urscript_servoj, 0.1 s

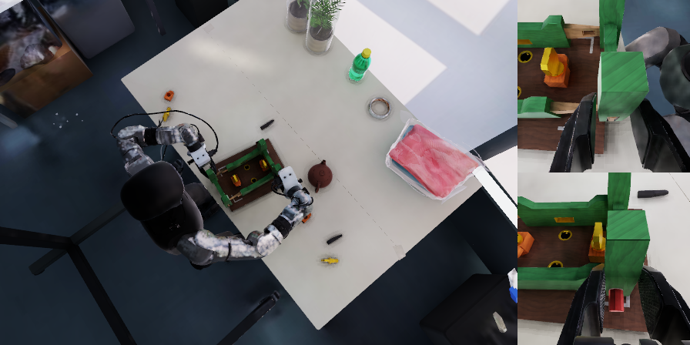R joints -52 -37 39 46 29 -3 72, 350 -68 66, 12 86 -50, 99 -13 0, 26. L joints -4 58 -12 -36 -18 26 -70, 159 70 73, -7 -79 -61, -99 10 -1, 26. Camera 107 -282 1257, 15 21 -97, 79 -61 -1
servoj([-0.9162, -0.6448, 0.6828, 0.8034, 0.5037, -0.0520, 1.2550]) # right
rq_move(174) # right
servoj([-0.0704, 1.0176, -0.2154, -0.6226, -0.3161, 0.4540, -1.2172]) # left
rq_move(174) # left

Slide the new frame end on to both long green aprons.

rq_move(255) # right
servoj([-0.1002, 1.0114, -0.2301, -0.5983, -0.3130, 0.4595, -1.2261]) # left
rq_move(255) # left
